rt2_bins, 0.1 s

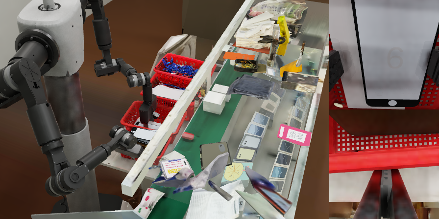R 359 -166 56, 13 45 -88, 96 -27 0, 0. L 381 111 30, 1 0 -100, -18 -98 0, 78. Camera 697 -1509 1366, -11 79 -60, 99 14 0

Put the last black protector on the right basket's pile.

0 128 128 128 128 128 128 255 129 127 127 128 128 128 7
